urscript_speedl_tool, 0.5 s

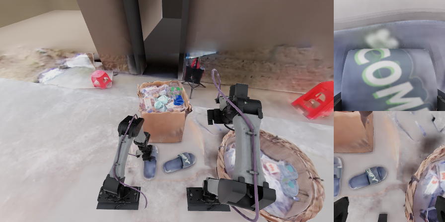R 251 517 399, 1 87 49, 100 -1 0, 90. L -140 1048 433, 24 97 -3, -1 3 100, 67. Camera 1107, 0 75 66, 100 1 0

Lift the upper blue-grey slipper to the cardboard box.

speedl(in_tool([0.000, 0.000, 0.000, 0.00, 0.00, 0.00]), a=5) # right
rq_move(0) # right
speedl(in_tool([0.000, 0.000, 0.000, -0.01, -0.01, 0.01]), a=5) # left
rq_move(177) # left
